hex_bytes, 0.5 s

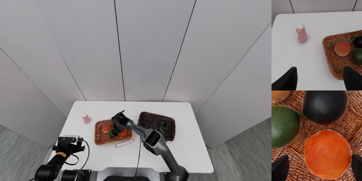R -113 913 375, -6 100 7, 73 0 68, 85. L -355 719 238, 0 62 79, 100 2 -1, 65. Camera 1000, 0 75 66, 100 -1 0

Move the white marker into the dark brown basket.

6EE6AC66C5AB8D84112278008008008008008005A6
